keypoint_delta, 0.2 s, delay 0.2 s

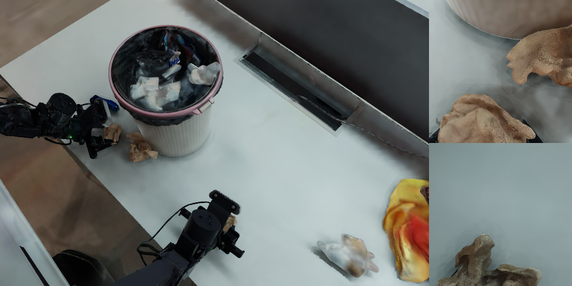R 25 853 239, 43 70 57, 80 0 -60, 45. L -287 855 484, 65 71 28, 40 0 -92, 53. Camera 866, 0 88 47, 100 0 0

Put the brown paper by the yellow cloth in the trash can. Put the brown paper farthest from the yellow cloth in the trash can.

R499479499535501473464501527 L499497500481501538514501462
